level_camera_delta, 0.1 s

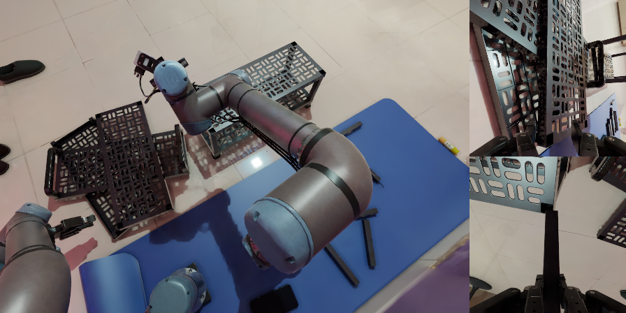R -228 643 596, -27 67 69, -82 22 -53, 22. L -515 879 126, 68 59 44, 56 -80 22, 48. Camera 1003, 0 92 40, 100 0 0

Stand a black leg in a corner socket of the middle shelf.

R502504508497499487478 L500500500500500500501
